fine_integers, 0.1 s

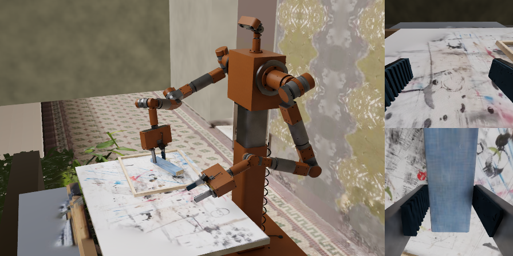R 500 -32 56, -6 15 -99, 94 35 0, 47. L 472 392 82, 93 -1 -36, 0 -100 0, 88. Camera 948 1674 864, -32 -88 -34, -94 34 0
50026,-3245,5625,-17055,-24675,-1357,4731,47183,39181,8175,25871,-19,17708,8800

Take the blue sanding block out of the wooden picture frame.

50026,-2883,6604,-16929,-24821,-1482,395,47283,38880,8303,25857,-14,17730,8800
